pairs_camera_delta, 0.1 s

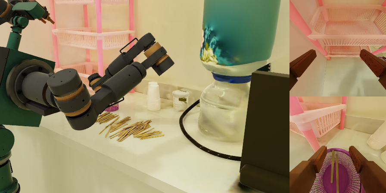R -171 -48 1422, 16 12 98, 98 6 -17, 36. L -541 -419 1515, 48 40 78, 79 19 -59, 72. Camera 507, 0 -95 -31

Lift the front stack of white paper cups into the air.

R: position x=+21 y=-19 z=-31 rotation rx=+1.9 ry=+0.9 rz=-0.1 grip=+36
